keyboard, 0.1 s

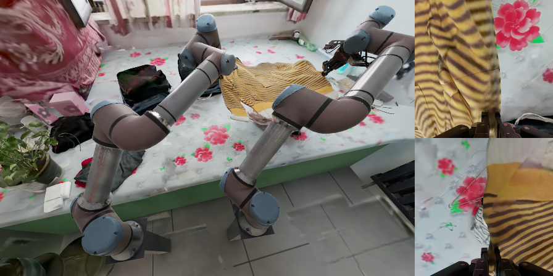R 677 462 830, 1 95 32, -99 6 -15, 10. L 74 464 804, 27 90 34, -96 26 5, 10. Camera 844, 0 79 61, 100 0 0

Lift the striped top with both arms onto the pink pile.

R> d4 f4 w2 x9 L> d5 f4 w1 x9
